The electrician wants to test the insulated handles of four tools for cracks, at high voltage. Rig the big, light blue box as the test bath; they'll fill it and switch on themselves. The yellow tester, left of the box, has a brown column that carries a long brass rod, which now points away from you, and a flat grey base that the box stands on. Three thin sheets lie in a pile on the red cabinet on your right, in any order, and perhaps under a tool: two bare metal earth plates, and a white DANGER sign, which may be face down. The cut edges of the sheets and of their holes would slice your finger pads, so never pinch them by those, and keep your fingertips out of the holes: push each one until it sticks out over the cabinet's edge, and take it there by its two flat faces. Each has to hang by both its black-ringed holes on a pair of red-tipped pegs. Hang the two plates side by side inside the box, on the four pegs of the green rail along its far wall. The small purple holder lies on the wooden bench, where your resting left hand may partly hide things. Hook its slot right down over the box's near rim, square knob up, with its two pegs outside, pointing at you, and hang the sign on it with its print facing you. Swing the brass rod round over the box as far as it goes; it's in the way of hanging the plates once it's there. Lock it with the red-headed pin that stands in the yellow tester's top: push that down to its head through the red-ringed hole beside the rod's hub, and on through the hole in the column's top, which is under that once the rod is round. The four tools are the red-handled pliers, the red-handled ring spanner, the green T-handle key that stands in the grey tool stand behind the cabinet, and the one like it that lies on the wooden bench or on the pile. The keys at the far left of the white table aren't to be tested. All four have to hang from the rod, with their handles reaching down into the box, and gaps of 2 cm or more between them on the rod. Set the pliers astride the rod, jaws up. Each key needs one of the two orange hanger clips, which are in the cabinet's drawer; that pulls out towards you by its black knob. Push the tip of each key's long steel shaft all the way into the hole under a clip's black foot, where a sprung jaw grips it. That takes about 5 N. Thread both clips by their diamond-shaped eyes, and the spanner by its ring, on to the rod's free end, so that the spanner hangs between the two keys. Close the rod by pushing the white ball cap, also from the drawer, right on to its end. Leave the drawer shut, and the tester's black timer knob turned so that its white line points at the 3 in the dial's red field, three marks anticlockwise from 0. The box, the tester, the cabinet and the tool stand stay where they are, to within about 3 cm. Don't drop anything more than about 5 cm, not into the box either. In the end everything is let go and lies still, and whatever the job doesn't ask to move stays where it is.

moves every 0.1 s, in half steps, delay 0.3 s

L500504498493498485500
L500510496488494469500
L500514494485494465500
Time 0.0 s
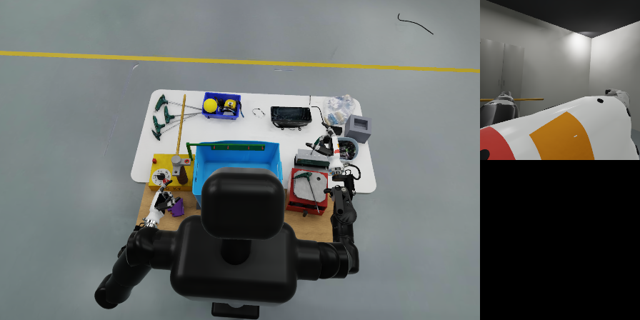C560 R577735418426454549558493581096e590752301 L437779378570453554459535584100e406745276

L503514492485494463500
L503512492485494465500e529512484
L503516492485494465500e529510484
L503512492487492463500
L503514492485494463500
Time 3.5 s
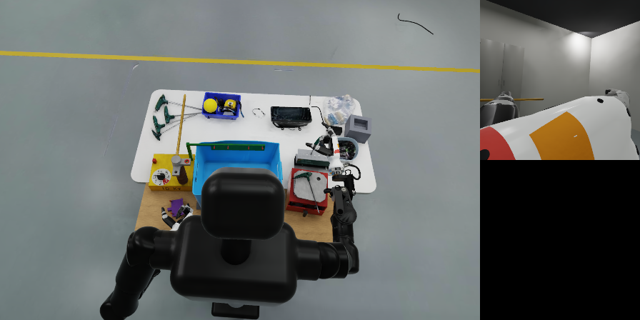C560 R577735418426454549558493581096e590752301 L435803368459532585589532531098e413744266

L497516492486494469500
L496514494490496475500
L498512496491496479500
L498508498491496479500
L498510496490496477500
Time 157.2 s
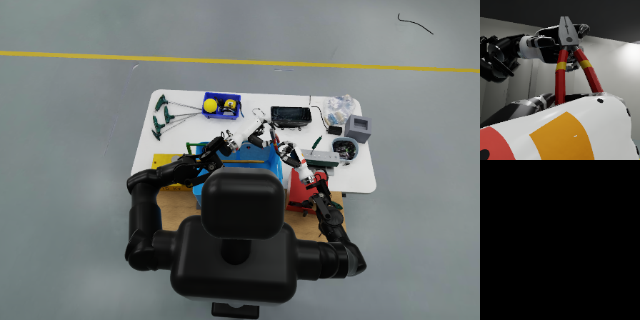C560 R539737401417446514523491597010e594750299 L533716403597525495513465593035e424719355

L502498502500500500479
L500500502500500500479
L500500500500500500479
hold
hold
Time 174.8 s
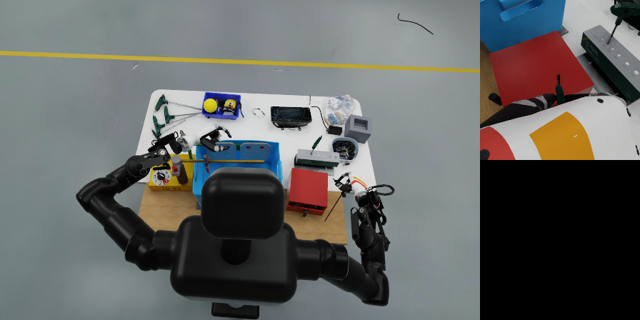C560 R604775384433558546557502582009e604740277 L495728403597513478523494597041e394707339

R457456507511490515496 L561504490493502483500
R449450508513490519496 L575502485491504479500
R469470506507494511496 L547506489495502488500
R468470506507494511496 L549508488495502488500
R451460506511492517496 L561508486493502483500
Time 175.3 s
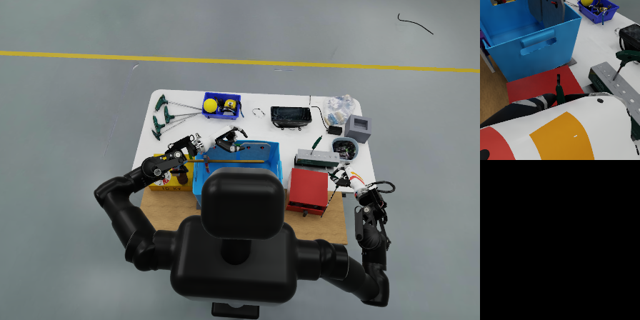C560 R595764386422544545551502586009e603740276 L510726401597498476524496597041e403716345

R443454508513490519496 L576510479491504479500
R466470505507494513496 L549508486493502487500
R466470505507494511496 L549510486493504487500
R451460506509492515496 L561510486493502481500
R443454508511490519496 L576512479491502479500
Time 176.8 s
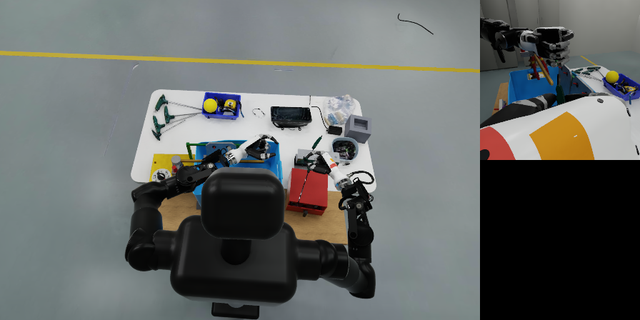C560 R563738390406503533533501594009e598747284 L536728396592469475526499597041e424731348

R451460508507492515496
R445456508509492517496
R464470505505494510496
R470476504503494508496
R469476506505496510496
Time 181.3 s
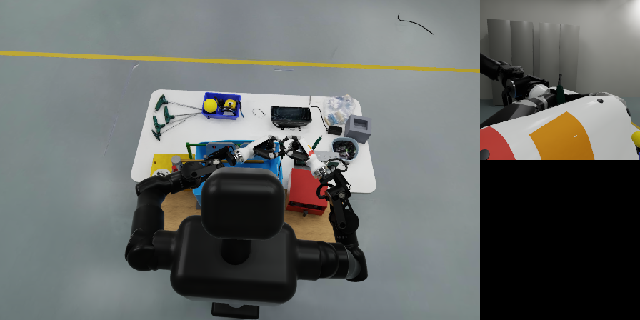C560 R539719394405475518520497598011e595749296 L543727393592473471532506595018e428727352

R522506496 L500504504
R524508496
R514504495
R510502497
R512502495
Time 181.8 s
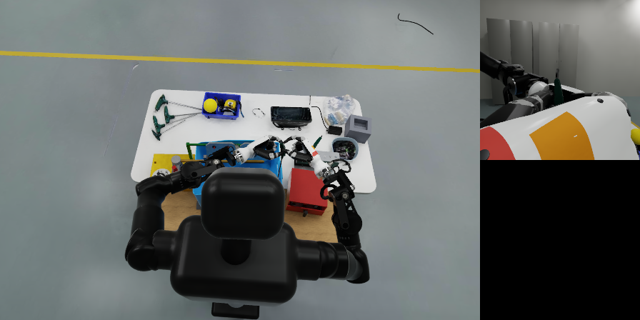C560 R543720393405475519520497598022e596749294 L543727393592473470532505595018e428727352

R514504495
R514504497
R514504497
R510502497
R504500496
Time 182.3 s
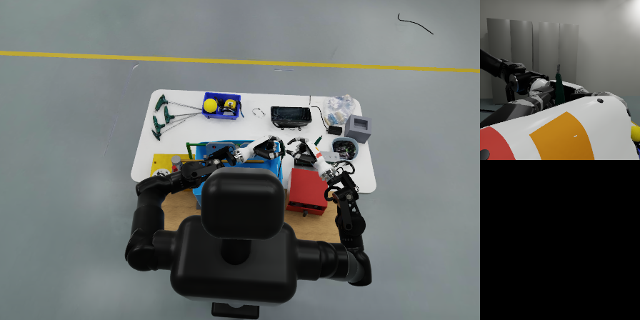C560 R546722392405475519520497598022e597748292 L543727393592473471532506595018e428727352

hold
hold
hold
R519518487498504496500
R538540477496510494500
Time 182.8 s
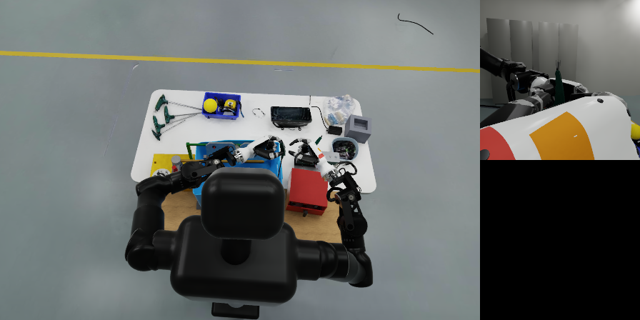C560 R548722392405475519521497598022e598748290 L543727393592473471532506595018e428727352

R529534484496508496500
R520540479494510494500
R520552473495516488500
R520558469493518489500
R520558469493518491500
R522560470493518489500
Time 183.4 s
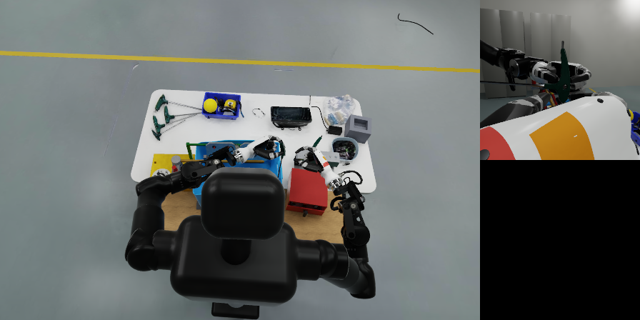C560 R555731388406482527528498596022e597747281 L543727393592473471532506595018e428727352

R520558469491518489500
R518558469491518491500
R518560469491516491500
R518560471491514491500
R520560471491516491505
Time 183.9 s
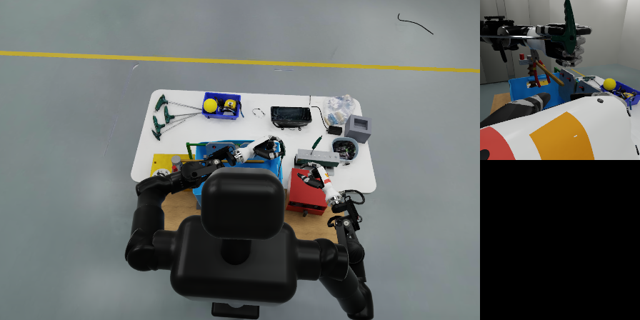C560 R560746380410494544544500590022e591746266 L543727393592473471532506595018e428727352

R520560469491516491505
R518558471491514491500
R518560471491516491500
R520562471490516493500
R518560473490516493500
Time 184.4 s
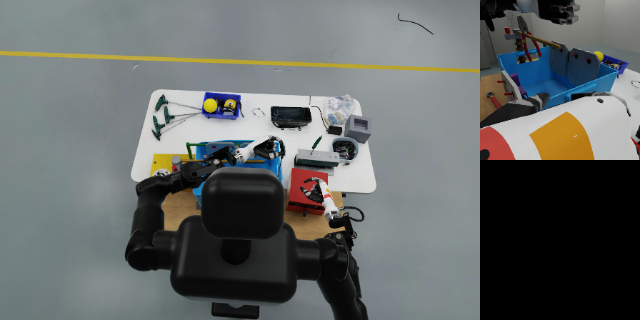C560 R566761373417507555556502583024e585744256 L543727393592473471532506595017e428727352

R520562473491516491500
R520564473493516491500
R520562475492516493500
R520562475492516493500e495494492
R520562475493516491500e500494494
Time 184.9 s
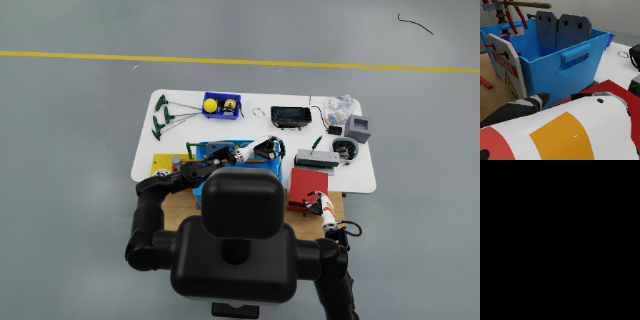C560 R571777366427519565567503574024e578743250 L543727393592473471532506595017e428727352

R516558477491512491500
R509534487494508496500
R509528489496508498505
R511532489498508496505e508500503
R509530489498508496500e514498503
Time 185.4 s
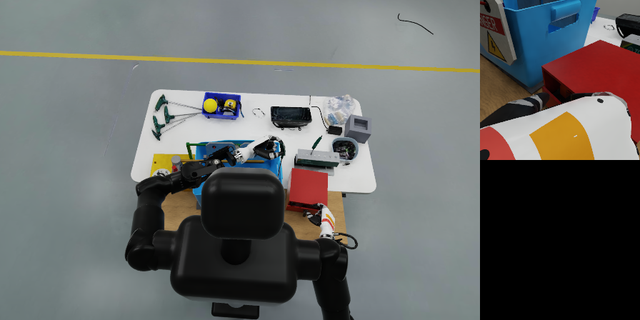C560 R576792360437528573576502565024e575742248 L543727393592473471532506595017e428727352

R507522492496504496500
R504518494498504498500
R504514496498504498500
R502514496
R504512498500504498500e508502505
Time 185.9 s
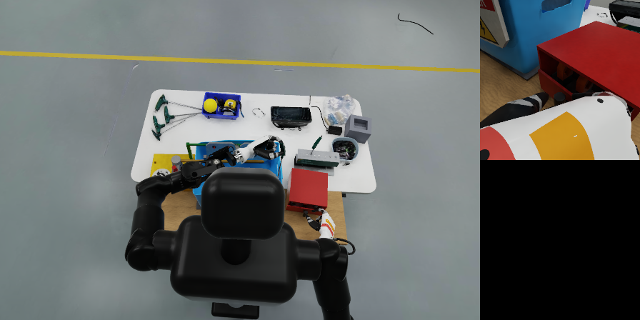C560 R579798358443532576580501560026e576743248 L543727393592473471532506595017e428727352

R504512496500506498500e506502504
R502510496
R502506500
hold
hold
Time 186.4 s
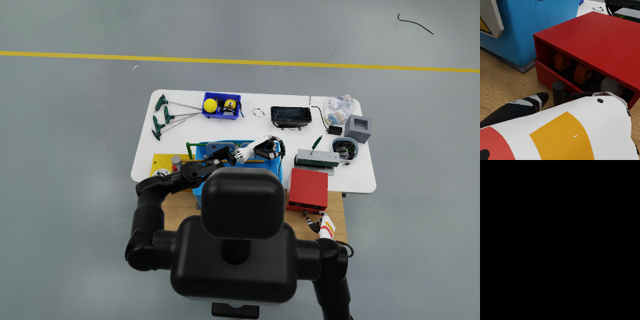C560 R580802356446534577582500557026e576743249 L543727393592473471532506595017e428727352

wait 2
R491504511
R482508523
R480510529
R480510529
R487506519498500500487
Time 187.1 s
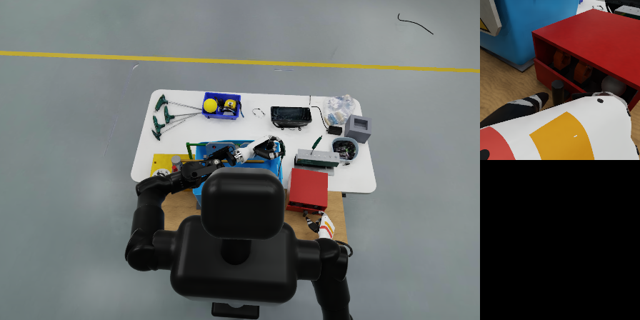C560 R579803358446534577582500557026e575744250 L543727393592473471532506595017e428727352

R495502510498500500487
R498500506500500500478
R496502504500500500482
R500500502500500500492
R502500502500500500491e510500503
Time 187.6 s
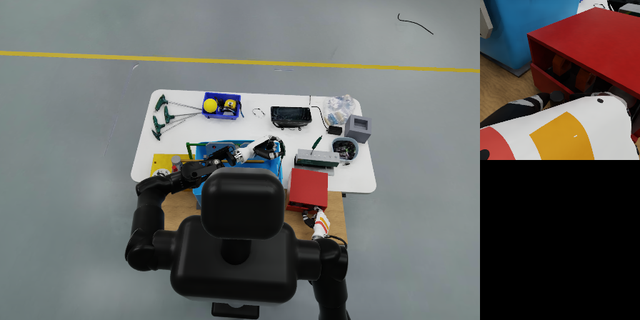C560 R576805362446534577582501557017e574748254 L543727393592473471532506595017e428727352

R502500502500500500491
hold
R497500484
R495500466
R491502453
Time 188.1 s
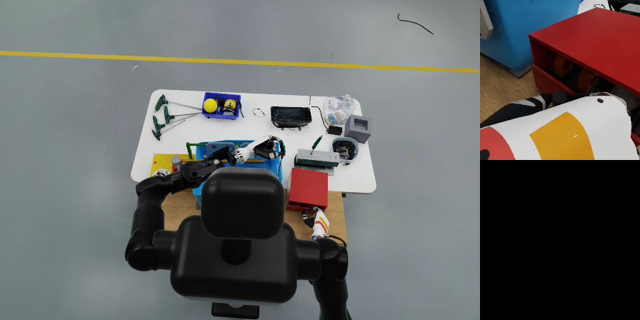C560 R576805362446534577582501557013e575747254 L543727393592473471532506595017e428727352

R491502453
R491502453
R493500457
R494500469
R496502476
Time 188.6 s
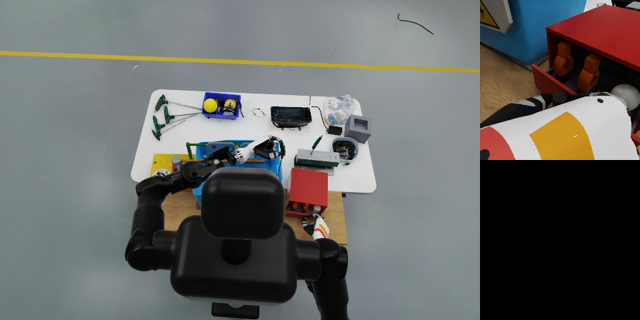C560 R574805354446534577582500557013e573744248 L543727393592473471532506595017e428727352

R496500478
R495500480e483490487
R495500482e481492489
R497500484
R497500486
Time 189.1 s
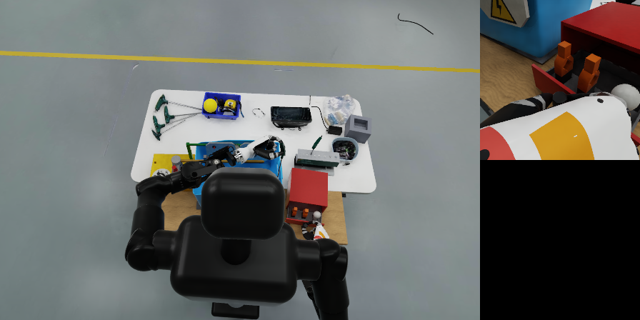C560 R573805347446534577582501557013e572740244 L543727393592473471532506595017e428727352

R497500484
R497500486
R499500492
hold
hold
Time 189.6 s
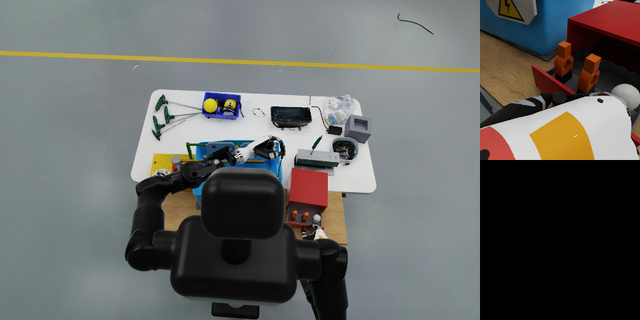C560 R572805343446534577582501557014e569738242 L543727393592473471532506595017e428727352

hold
R500500498500500500514
R500498496500500500507
R502498496500500500518
R502498496500500500517
R507472492500498498509
R511448489500496496500
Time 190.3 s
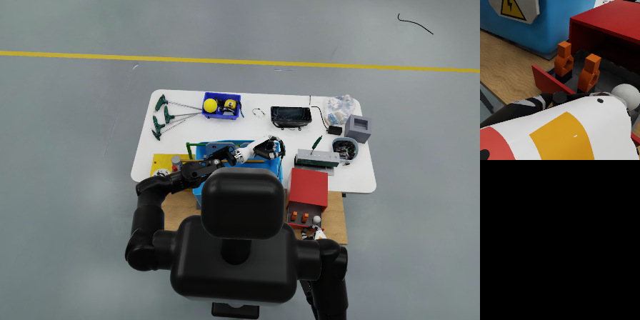C560 R572805342446534577582501557016e569737241 L543727393592473471532506595017e428727352

R506462494501484488500
R498484504501474482500
R495494510501468480500e523500508
R497496514501466480500e523504510
R499498514504468478500
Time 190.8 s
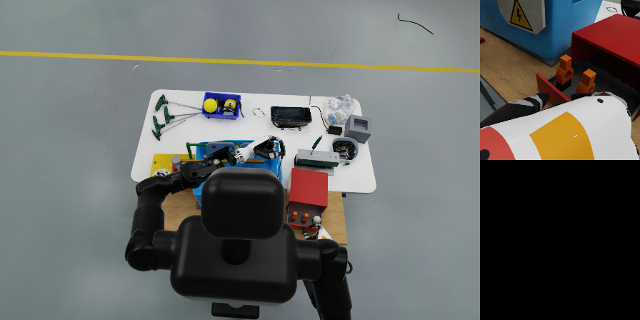C560 R573798341443537573578496563024e573732239 L543727393592473471532506595017e428727352

R497498514504468478500
R497498514502468478500
R499498516504468478500
R497498516504468478500
R497498514502468478500
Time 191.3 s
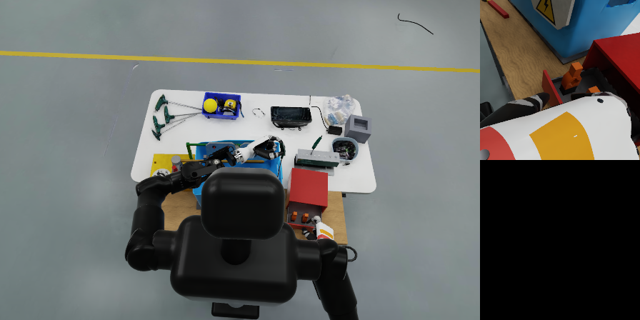C560 R571797344431547555554482582024e580732241 L543727393592473471532506595017e428727352

R497496516504468478500
R499496516504466478500
R499498516502466478500
R499498516504468478500
R497496516504468478500
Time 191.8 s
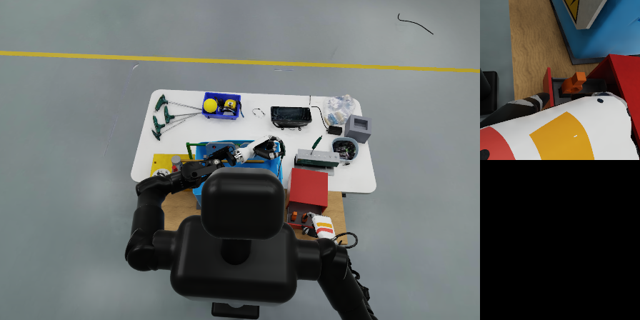C560 R570796347428559536523472593024e591731247 L543727393592473471532506595017e428727352

R497498514502468478500
R497496516504468478500
R497496516504468478500
R497496516504468478500
R497496516504466478500
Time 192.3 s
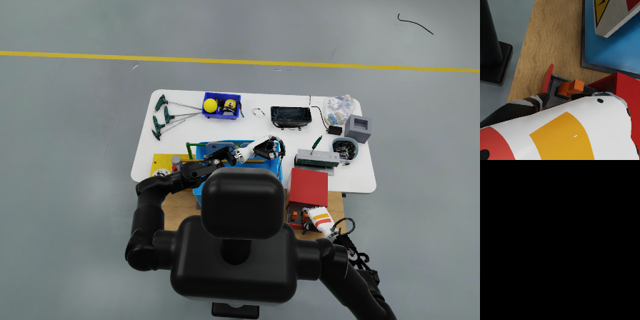C560 R568795351433572517490468594024e600730255 L543727393592473471532506595017e428727352

R497498516504468476500e546474556
R499496518504468476500e546468560
R499494516504466476500
R499494518504468478500
R499496518504468478500
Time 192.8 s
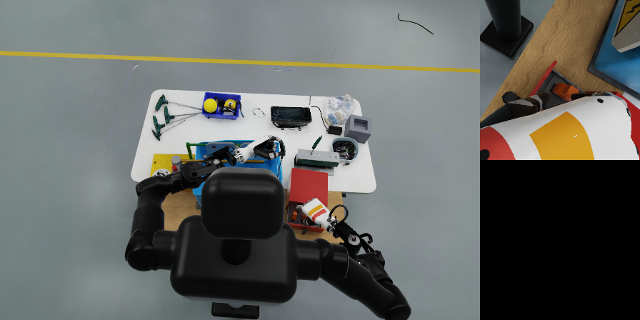C560 R567795354445584501457471585024e609727266 L543727393592473471532506595017e428727352

R499496518504468478500e528470560
R499494520504468478500e527466564
R502492522506468476500
R499494520506468476500
R497494518504468478500
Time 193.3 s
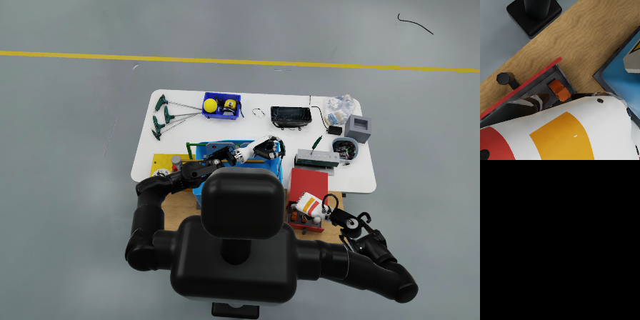C560 R565794357464592489429480567024e615723279 L543727393592473471532506595017e428727352

R499494514503482488500e507482537
R501494512e507482519
R508498507
R504498504
hold
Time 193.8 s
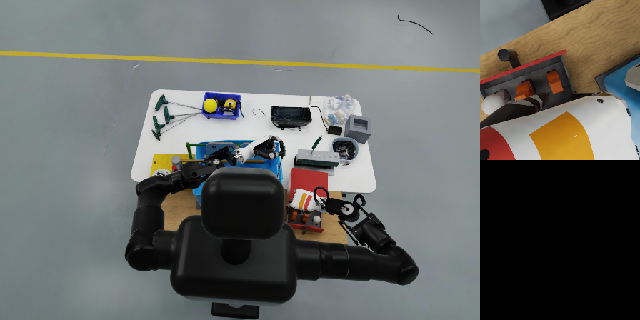C560 R564794360481597485413491548024e617720289 L543727393592473471532506595017e428727352

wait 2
R500514498
R498528494
R493536489
R493538487e501498512
R494524494500502500486e505488516
R500508500500502498486
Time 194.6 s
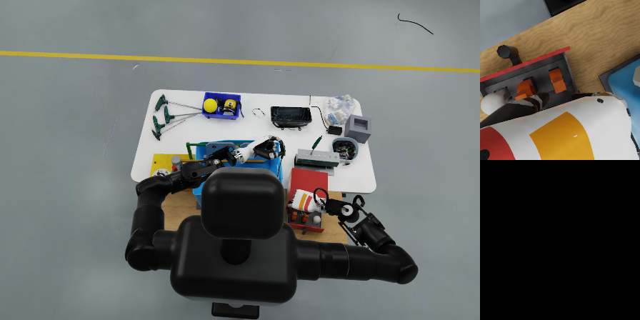C560 R564797360482597486413491548024e617720290 L543727393592473471532506595017e428727352

R500502502502500500480
R500504500500498500485
R500506500500500500490e503488514
R498504500500500500490e503488512
R502504496498500498490
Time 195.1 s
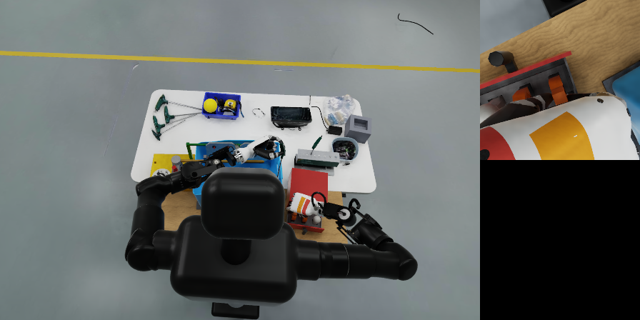C560 R563801359482597486413491549015e617720292 L543727393592473471532506595017e428727352

R502504496
R502476496
R502448496
R500432500
R502432500e512438501
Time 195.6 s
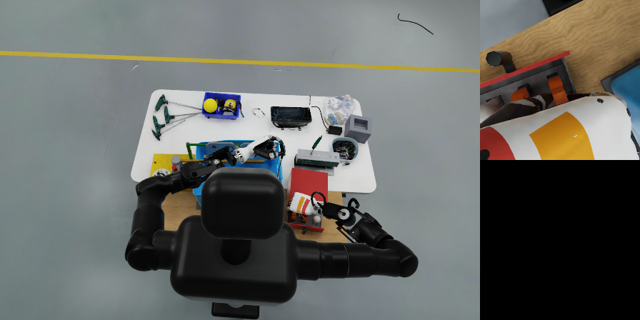C560 R563800359482597486414491549014e618717294 L543727393592473471532506595017e428727352

R502460500e508458505
R504488504
hold
hold
hold
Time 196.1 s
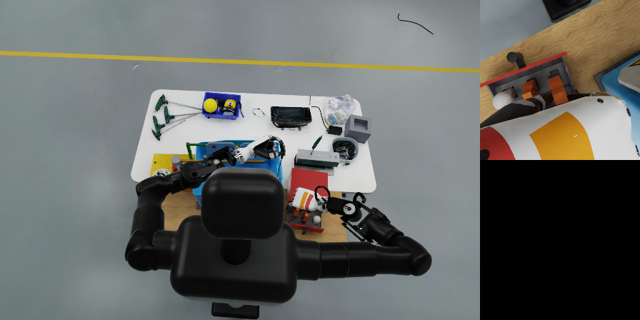C560 R564788358482597485414492550014e621707293 L543727393592473471532506595017e428727352

hold
R491470509510494503491 L494508522492492503490
R487442517520488503491 L487516545483484507490
R489436517522488502491 L486516549483482507490
R491438517522488500491 L486516549483484507490
R489436519522488500491 L488516551483484509490
R489438519520488501491 L488512549485482509490
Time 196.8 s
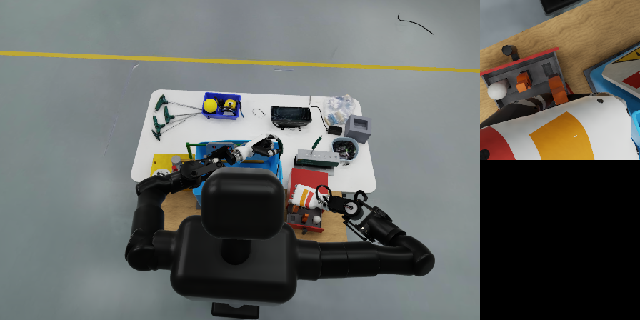C560 R562781361481598493411486544014e621703292 L542730399594474480525514596017e429727352

R488438521522488502491 L489510547483482507490
R488436525522486502491 L488514549481484507490
R488440525520488499491 L488514549485484507490
R490440529522488500491 L490512549485482507490
R488436529522486502491 L490512549483482507490
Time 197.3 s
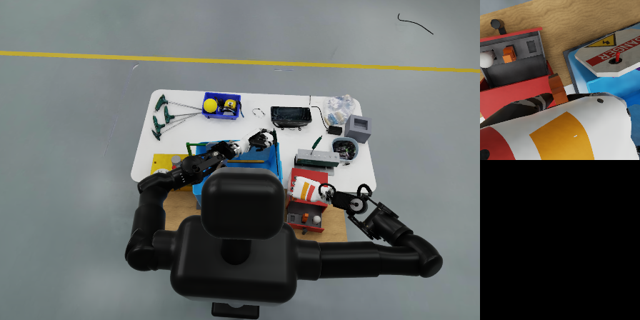C560 R558764366479597510407477530014e621697291 L538735412598480499508531595017e431725354

R490438531520488501491 L491510547483484507490
R488440533522488502491 L491510547483484507490
R485438535522488504491 L491510547483482507490
R485440535522488504491 L492510548485484507490e531464514
R486436531522488502491 L492510548485484507490e535460515
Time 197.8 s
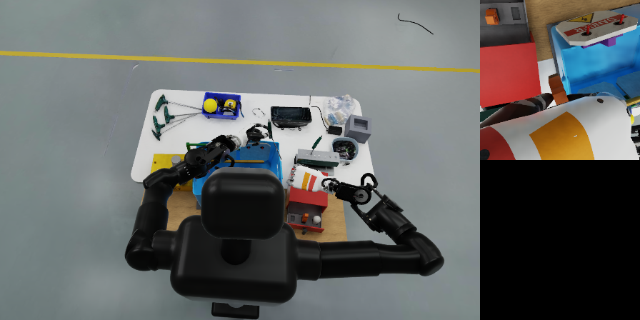C560 R555749373476594526405472514014e621695292 L534740425598488517490545589017e436721356

R484434527522490502491 L490502553487482507490
R484434525522492502491 L492506548485482507490
R485434519522492502491 L500502524492492503490
R485430515524494502491 L508494505
R485436513522494502491e500486504 L504496500e502482504
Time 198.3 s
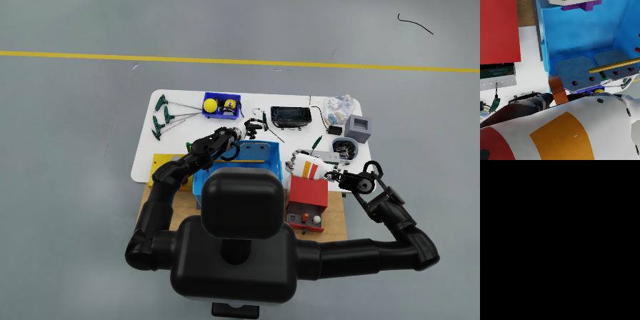C560 R552733381471587540405469499014e621697295 L530745438594499535472557577017e444714359

R491460507514496501491 L502496500e500480504
R494466506512498501491 L496486506
R494466506512498501491 L496492504
R494466504510498499491
R496472502508498499491
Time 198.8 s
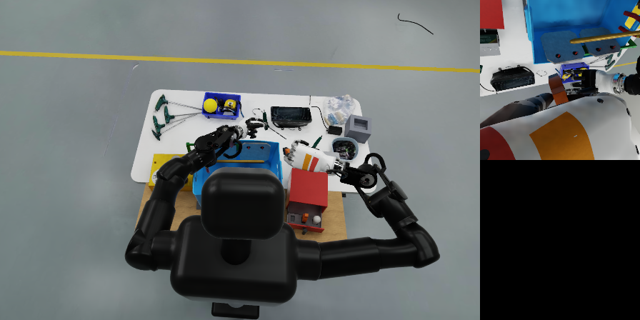C560 R548719384468578553406468489014e621695297 L531745439593500536471559576017e448711359

R496478502508498501491
R496484502506500500491 Le502484504
R496486502504500500491 Le502482504
R496486502504500500491 L500492504
R498486502504500500491
